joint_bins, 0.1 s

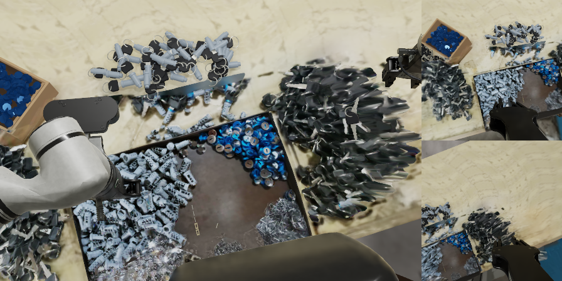R joints 45 60 -123 -82 -95 -87 227, 336 -328 187, 0 0 -100, -28 -96 0, 35. L joints -49 -85 129 105 114 92 -241, 262 168 133, 0 0 -100, -15 -99 0, 22. Camera 118 43 1016, 22 -5 -97, -22 -98 0

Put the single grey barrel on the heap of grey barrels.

128 128 128 128 128 128 128 147 128 131 125 129 124 129 129 93
